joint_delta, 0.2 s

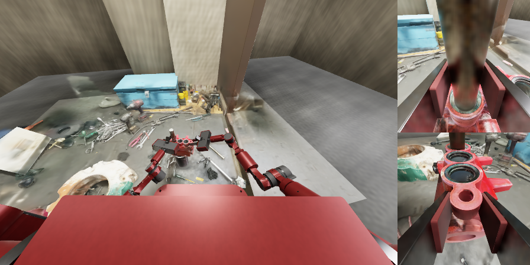R joints 140 -97 -112 -31 76 59 -85, 605 64 343, 19 86 -47, 98 -21 0, 28. L joints -83 -91 127 -100 52 30 -48, 616 205 394, 93 -24 -26, -25 -97 0, 29. Torso joints 151. Base. Camera 94 0 1046, 66 1 -75, 1 -100 -1

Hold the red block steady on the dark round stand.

R500500500500500500500490 L501498497504503495498471 B500500500
